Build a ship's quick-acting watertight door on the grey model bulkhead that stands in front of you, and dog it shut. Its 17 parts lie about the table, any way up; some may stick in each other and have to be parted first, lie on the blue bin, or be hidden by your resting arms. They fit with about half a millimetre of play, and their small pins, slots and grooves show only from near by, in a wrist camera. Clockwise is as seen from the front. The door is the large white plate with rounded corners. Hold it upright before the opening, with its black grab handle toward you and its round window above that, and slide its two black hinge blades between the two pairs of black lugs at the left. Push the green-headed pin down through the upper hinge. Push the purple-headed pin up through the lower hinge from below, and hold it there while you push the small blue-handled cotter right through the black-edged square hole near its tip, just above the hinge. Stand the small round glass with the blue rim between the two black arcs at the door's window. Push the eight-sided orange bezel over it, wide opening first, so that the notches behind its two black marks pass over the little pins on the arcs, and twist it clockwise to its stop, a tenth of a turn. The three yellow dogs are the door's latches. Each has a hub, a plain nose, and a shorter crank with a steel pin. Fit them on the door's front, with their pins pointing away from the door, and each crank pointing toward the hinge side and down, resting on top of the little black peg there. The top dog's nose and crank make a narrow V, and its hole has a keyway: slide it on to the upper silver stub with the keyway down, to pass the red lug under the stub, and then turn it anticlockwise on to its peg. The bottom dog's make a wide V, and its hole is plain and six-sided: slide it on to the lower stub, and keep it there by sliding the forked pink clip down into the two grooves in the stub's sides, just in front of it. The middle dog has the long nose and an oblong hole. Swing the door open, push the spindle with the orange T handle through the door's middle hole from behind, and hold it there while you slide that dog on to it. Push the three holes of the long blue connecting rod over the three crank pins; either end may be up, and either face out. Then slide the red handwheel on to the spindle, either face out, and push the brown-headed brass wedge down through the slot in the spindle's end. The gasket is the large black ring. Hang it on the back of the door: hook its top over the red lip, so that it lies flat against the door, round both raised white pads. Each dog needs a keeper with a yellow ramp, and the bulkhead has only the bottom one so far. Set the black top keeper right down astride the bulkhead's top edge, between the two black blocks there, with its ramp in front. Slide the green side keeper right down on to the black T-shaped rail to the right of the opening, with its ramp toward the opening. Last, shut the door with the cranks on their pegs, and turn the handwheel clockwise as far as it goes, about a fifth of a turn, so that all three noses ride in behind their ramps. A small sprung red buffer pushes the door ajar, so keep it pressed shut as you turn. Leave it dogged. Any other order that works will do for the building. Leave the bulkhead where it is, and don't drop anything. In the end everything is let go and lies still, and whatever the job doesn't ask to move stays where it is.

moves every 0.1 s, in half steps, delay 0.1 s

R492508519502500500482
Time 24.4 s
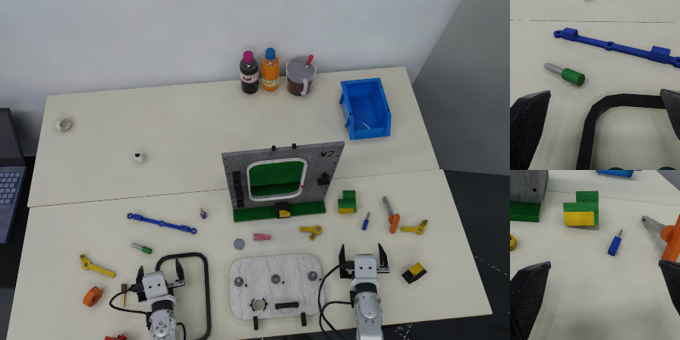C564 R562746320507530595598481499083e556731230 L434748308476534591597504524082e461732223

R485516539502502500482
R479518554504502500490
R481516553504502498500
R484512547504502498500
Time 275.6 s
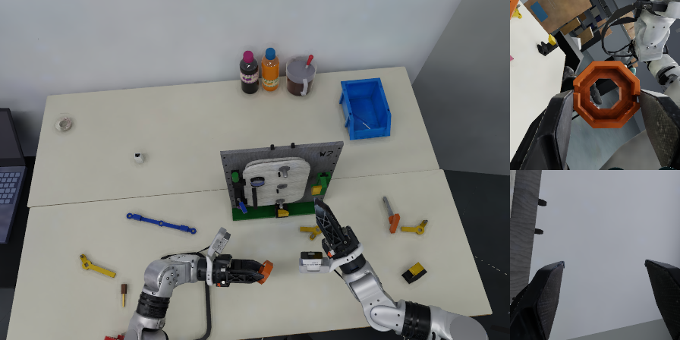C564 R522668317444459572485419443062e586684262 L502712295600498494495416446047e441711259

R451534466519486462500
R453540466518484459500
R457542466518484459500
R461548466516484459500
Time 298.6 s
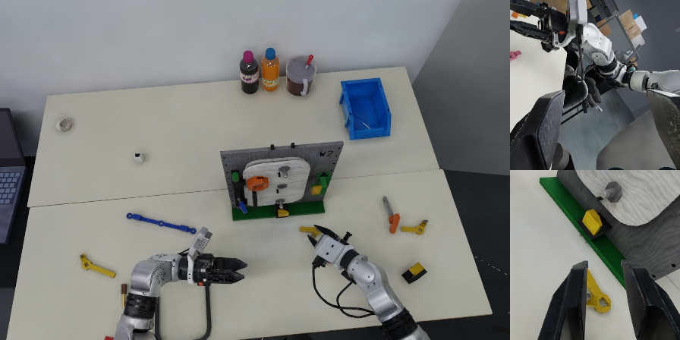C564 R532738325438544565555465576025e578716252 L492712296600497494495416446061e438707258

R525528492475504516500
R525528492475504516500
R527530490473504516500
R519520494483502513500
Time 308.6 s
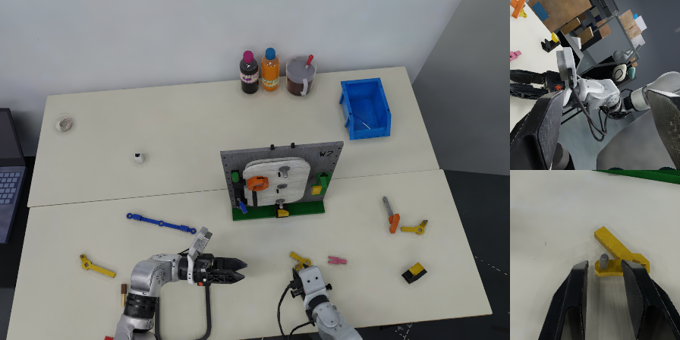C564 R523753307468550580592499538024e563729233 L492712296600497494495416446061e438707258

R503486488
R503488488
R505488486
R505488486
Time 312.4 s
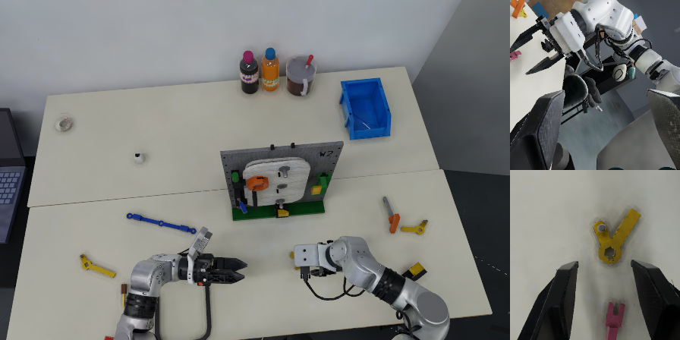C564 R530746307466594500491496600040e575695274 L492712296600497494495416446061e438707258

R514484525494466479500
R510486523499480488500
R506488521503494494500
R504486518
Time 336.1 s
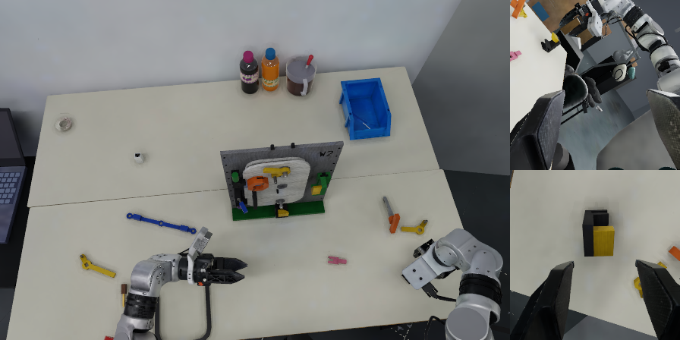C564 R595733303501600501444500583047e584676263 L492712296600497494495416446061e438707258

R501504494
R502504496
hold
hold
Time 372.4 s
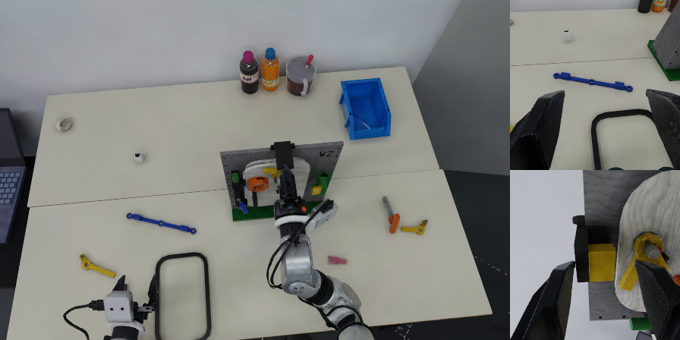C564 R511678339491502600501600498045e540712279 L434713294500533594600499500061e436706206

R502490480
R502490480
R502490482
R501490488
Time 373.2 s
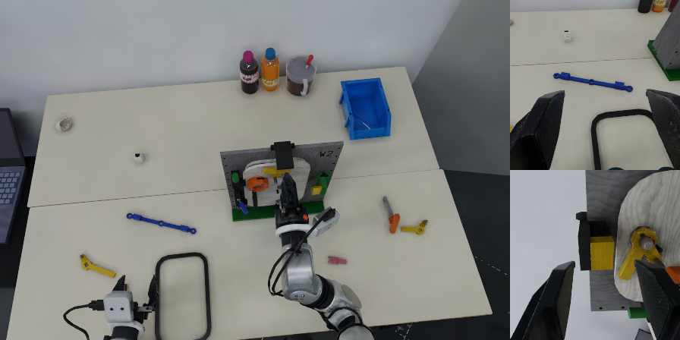C564 R511678335491501600501600499045e540713278 L434713294500533594600499500061e436706206

R500492498
R498492498
R498494498
R498494498
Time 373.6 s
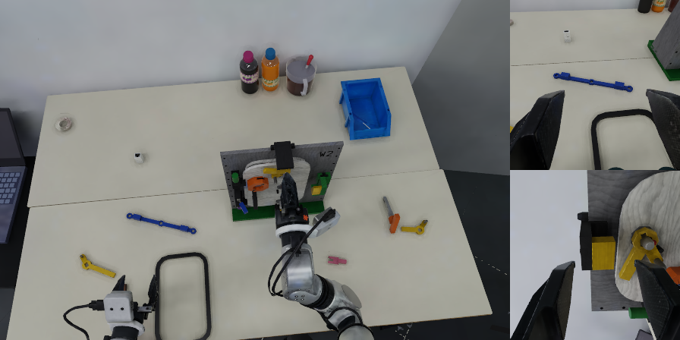C564 R511678335491501600501600499045e540713278 L434713294500533594600499500061e436706206

R498496498
hold
hold
hold
R528510504504514496479
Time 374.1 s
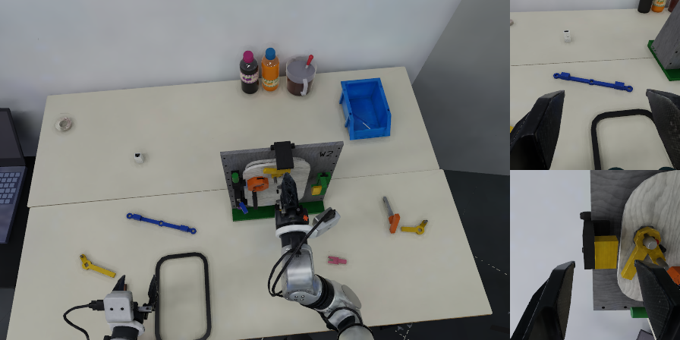C564 R511677335491500600501600500045e540713278 L434713294500533594600499500061e436706206

R555522509509528491479
R553524509507526491488
R560524507507528489500
R570526504509532485500
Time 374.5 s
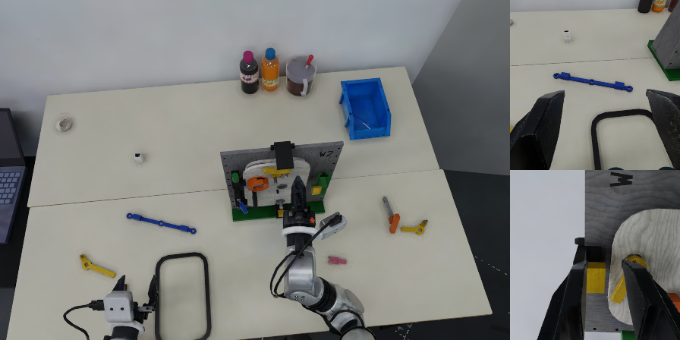C564 R518680336503496600505600504025e543716276 L434713294500533594600499500061e436706206

R556522503507526487500
R554520499507526485500
R562522497508530481500
R577528495506536472500
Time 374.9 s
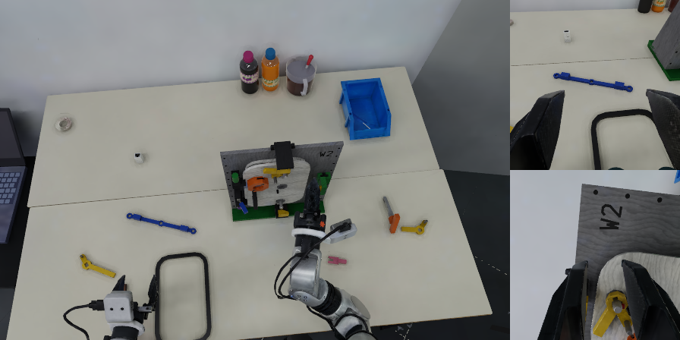C564 R529684336520489597517598507025e547719272 L434713294500533594600499500061e436706206

R573522492507534468500
R569518492505532466500
R567516492503532466500
R565514492501530464500
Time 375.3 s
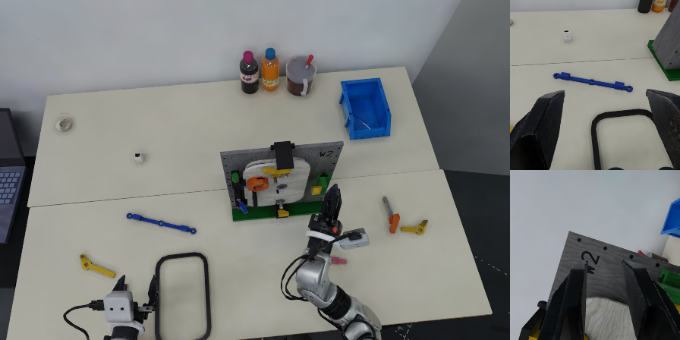C564 R540688335533482592535594506025e552722269 L434713294500533594600499500061e436706206

R563514492499530464500
R559512493497528462500
R557512495495528461500
R556510497493526461500
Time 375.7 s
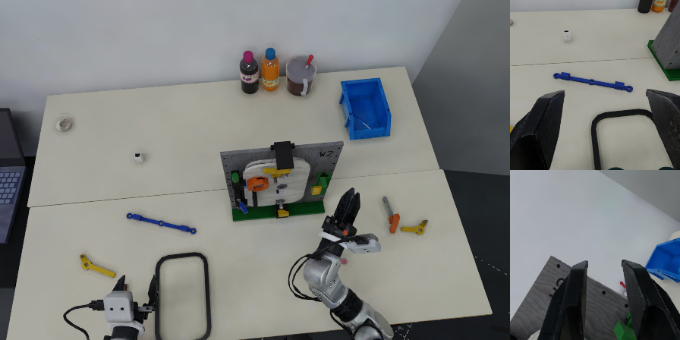C564 R550690334543473586555583499025e558722266 L434713294500533594600499500061e436706206

R556512499491526461500
R556512501489526461500
R556512503487524461500
R558514505485524463500
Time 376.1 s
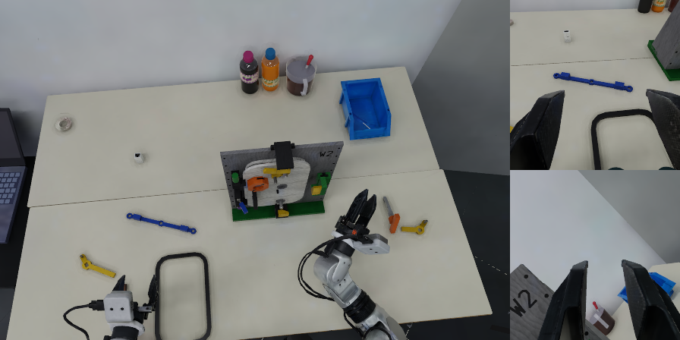C564 R559692334547466581574565484025e565721263 L434713294500533594600499500061e436706206

R560514505483524462500
R562518507479524464500
R564518508477524466500
R568522508475524468500
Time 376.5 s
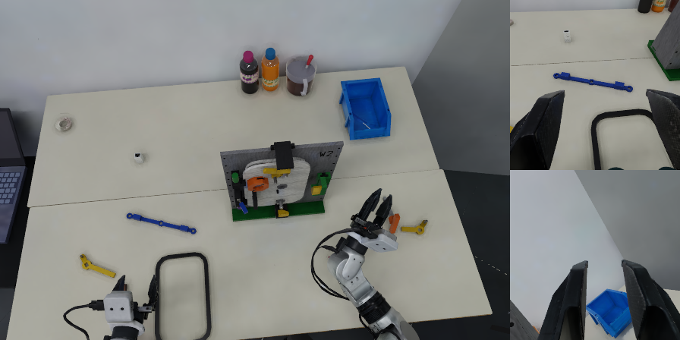C564 R567694335549464579583548471025e570718261 L434713294500533594600499500061e436706206

R574526509473524469500
R579532511468522473500
R583536509466524477500
R588542508464524481500
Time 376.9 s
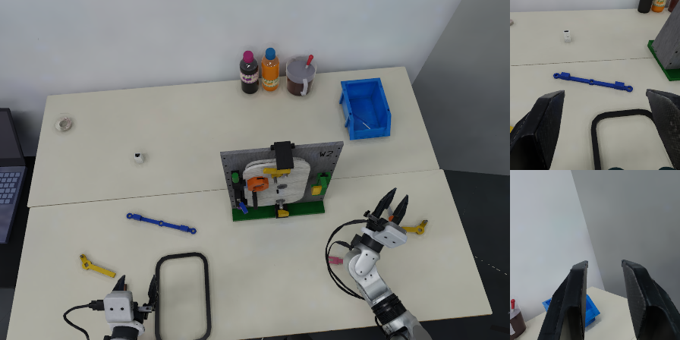C564 R577699337551467580586525455025e575715259 L434713294500533594600499500061e436706206

R588546506461522485500
R564532502475516492500
R564534498474514496500
R569542496470516497500
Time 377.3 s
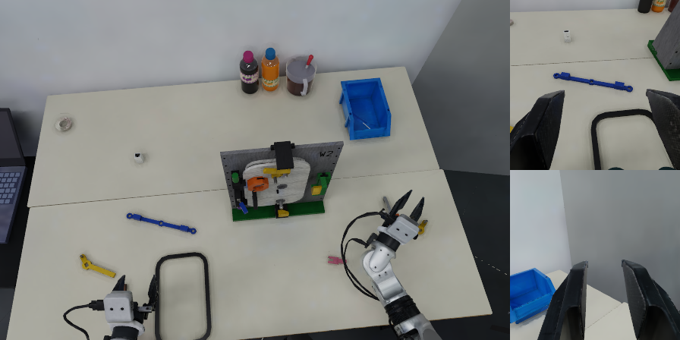C564 R588706338556479580583506444025e579712257 L434713294500533594600499500061e436706206

R565538496474514498500
R563542492474514504500
R567552488471516507500
R563544488473514506500
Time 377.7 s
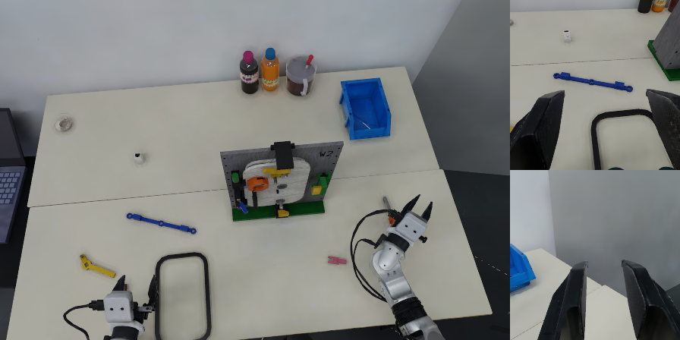C564 R596714338560491580580497440025e580711256 L434713294500533594600499500061e436706206

R558550485473512510500
R558560481471512515500
R550548482477512514500
R542554482476510518500
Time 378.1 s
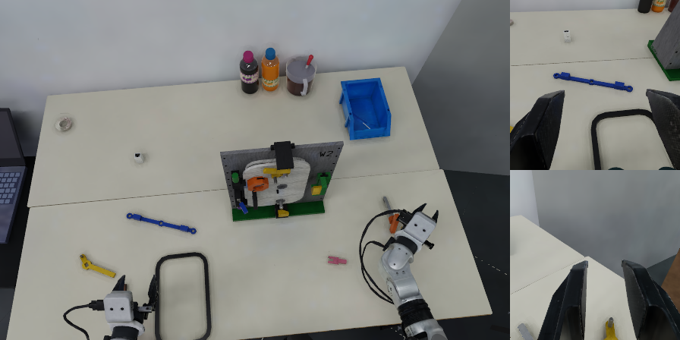C564 R602724336563509577577492437025e581710255 L434713294500533594600499500061e436706206

R536562479474508522500
R532550481480508518500
R524546482482506519500
R518542483484506519500
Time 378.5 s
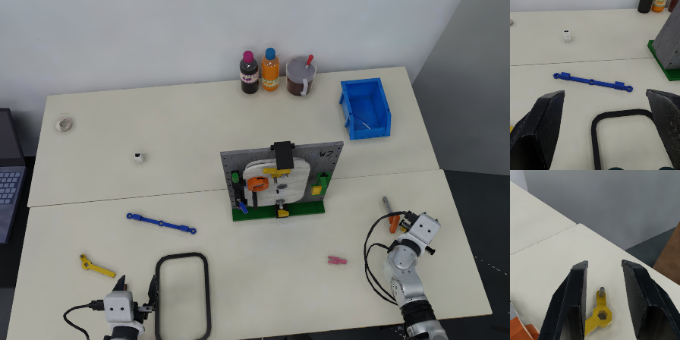C564 R605734334562527573577492437025e581710255 L434713294500533594600499500061e436706206

R516546483484504521500
R515534485489504515500
R513526487493504513500
R511522487493506511500
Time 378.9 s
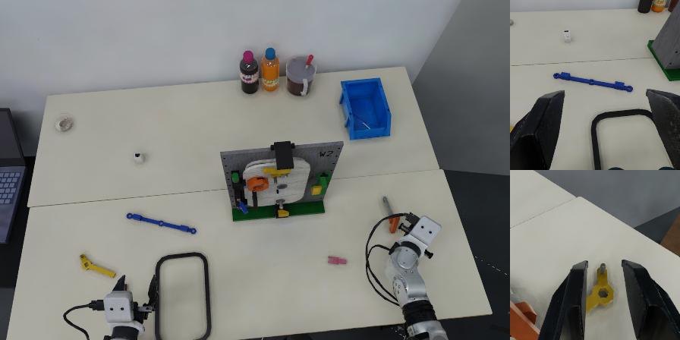C564 R605741333559539571578495438025e581710255 L434713294500533594600499500061e436706206

R509520489493506511500
R511516489495504510500
R511512491495504510500
R511510493497504508500
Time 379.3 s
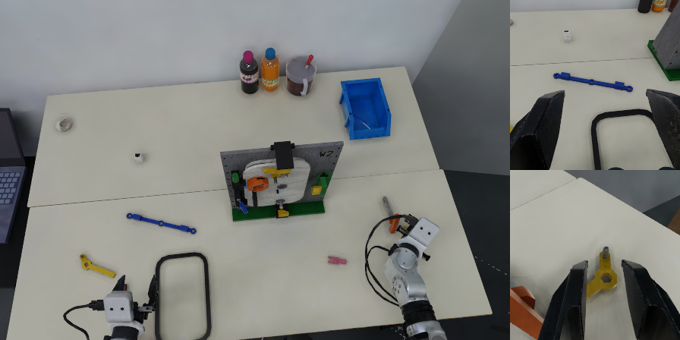C564 R603745332556545569579497438025e581711255 L434713294500533594600499500061e436706206

R511514491495506508500
R513506493497504506500
R515500493500504504500
R517496493
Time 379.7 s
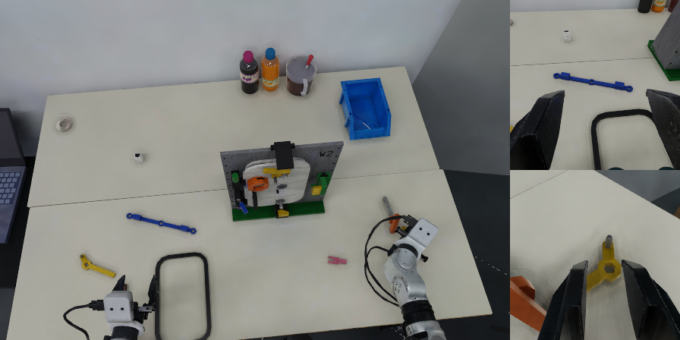C564 R602748332553550568579499439025e581711255 L434713294500533594600499500061e436706206

R519494494502506500500
R519494494500506500500
R519494494500506500500
R515496493
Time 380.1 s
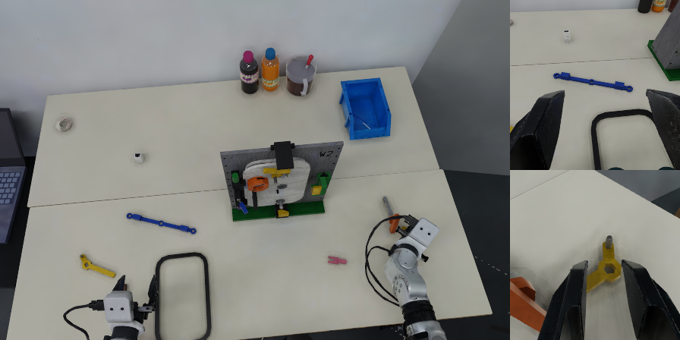C564 R603748332554550568579499439025e581711255 L434713294500533594600499500061e436706206

R510498495
R506498497
R504498500
hold
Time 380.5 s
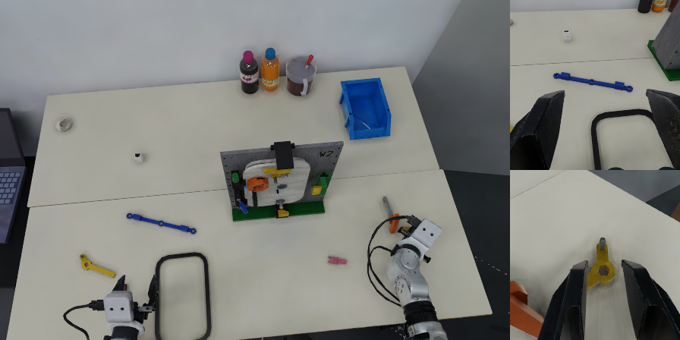C564 R604747331555550567578499437025e581711255 L434713294500533594600499500061e436706206

hold
hold
hold
R507506511
R514514521
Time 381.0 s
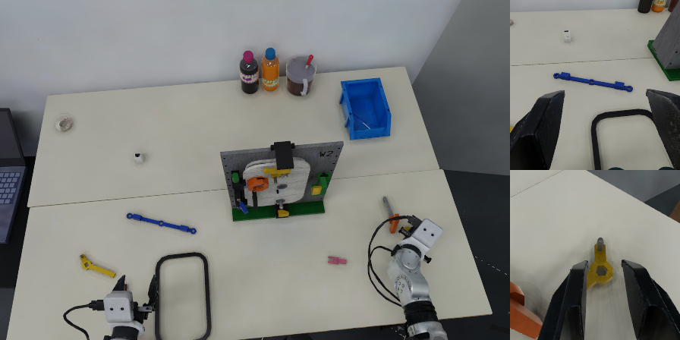C564 R605747331555550567578499437025e581711255 L434713294500533594600499500061e436706206

R522522526
R522528520
R519522514
R515520511
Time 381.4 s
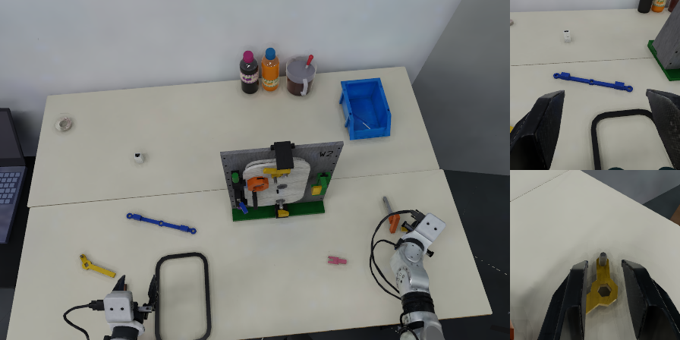C564 R608750335555550567577500437025e578711260 L434713294500533594600499500061e436706206

R509518513500498500500
R507518511
R507516509
R505512508
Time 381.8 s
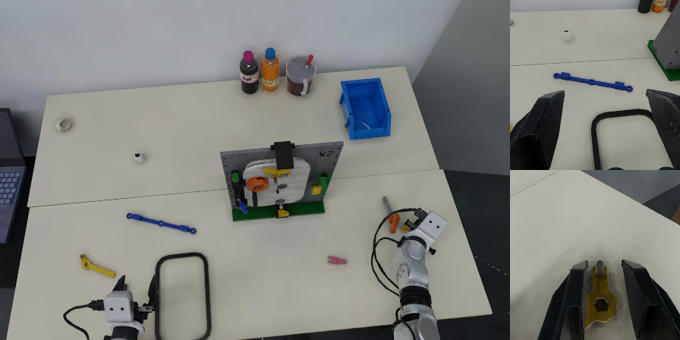C564 R611752337555550567577501436025e576711264 L434713294500533594600499500061e436706206

R507512507
R507510507496498496500
R504508504
R500506502
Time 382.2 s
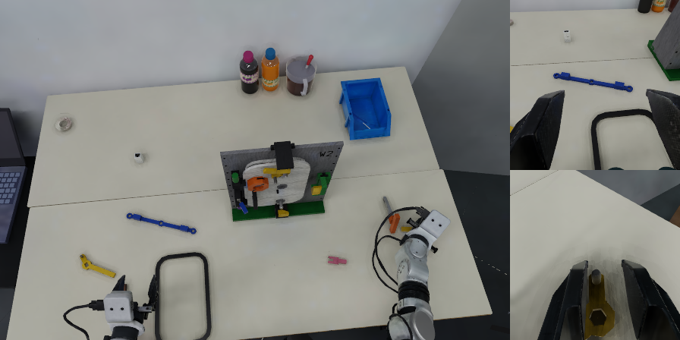C564 R613753339555550567577500436025e574710267 L434713294500533594600499500061e436706206

R494504501
R492502503
R492502505
R492504503
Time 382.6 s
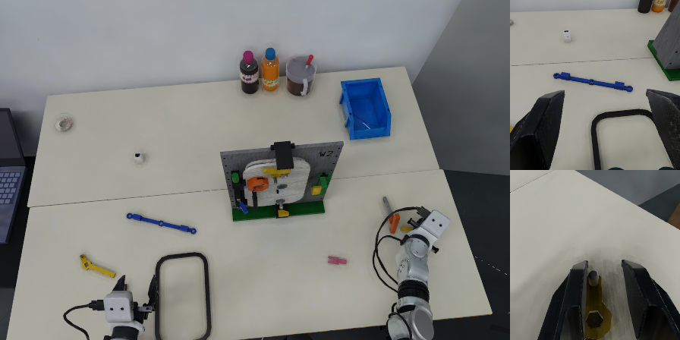C564 R613753338556550566577499436025e573710267 L434713294500533594600499500061e436706206

R494502501
R496500504
R496500502
hold
